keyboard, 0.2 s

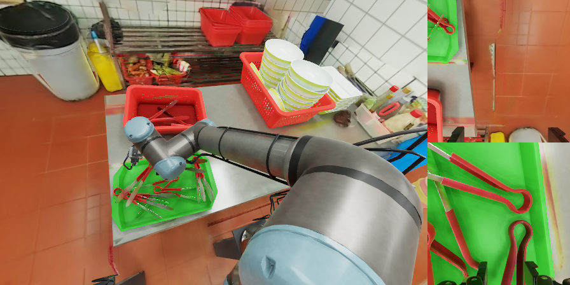R -91 700 318, 16 98 12, -10 -11 99, 42. L -437 341 159, -15 88 45, -94 1 -34, 87. Camera 776, 14 83 54, 99 -17 0

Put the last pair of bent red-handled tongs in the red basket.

R> d6 f1 s15 k3 q10 j2 x1
